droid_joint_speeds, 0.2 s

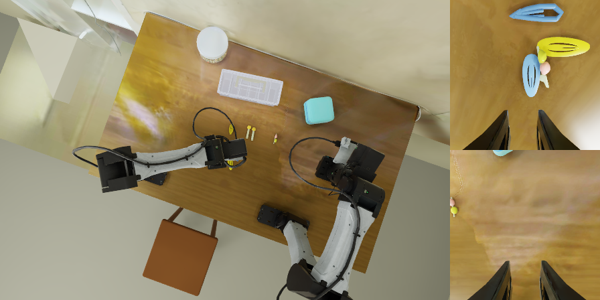R joints -6 73 68 -71 -2 -6, 249 -318 179, 25 1 -97, 1 -100 -1, 27. L joints -59 100 68 -57 0 4, 159 36 57, 0 -1 -100, -89 -45 1, 26. Camera 157 -3 942, 3 2 -100, 34 -94 -1

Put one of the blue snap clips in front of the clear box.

[0.00, 0.00, 0.00, 0.00, 0.00, 0.00, 0.72, 0.01, -0.01, -0.01, 0.01, 0.00, 0.01, 0.73]
